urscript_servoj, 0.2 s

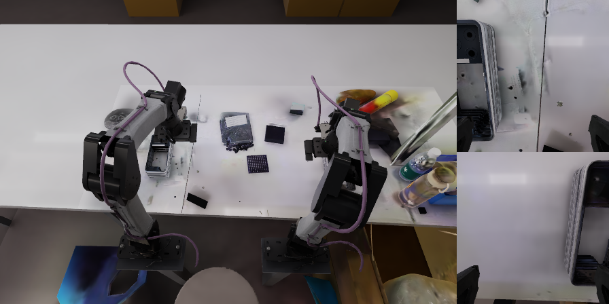R joints -21 88 67 -61 -3 -21, 277 -326 140, 15 1 -99, 0 -100 -1, 89. L joints -12 97 77 -59 -1 -12, 343 162 141, 18 -1 -98, 1 -100 1, 89. Camera -172 -29 879, 53 2 -84, 2 -100 -1
servoj([-0.3640, 1.5336, 1.1673, -1.0680, -0.0575, -0.3637]) # right
rq_move(2) # right
servoj([-0.2088, 1.6995, 1.3472, -1.0307, -0.0230, -0.2113]) # left
rq_move(2) # left

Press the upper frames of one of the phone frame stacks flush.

servoj([-0.3437, 1.5462, 1.1742, -1.0554, -0.0522, -0.3250]) # right
rq_move(0) # right
servoj([-0.2254, 1.7402, 1.3854, -1.0475, -0.0384, -0.2265]) # left
rq_move(0) # left
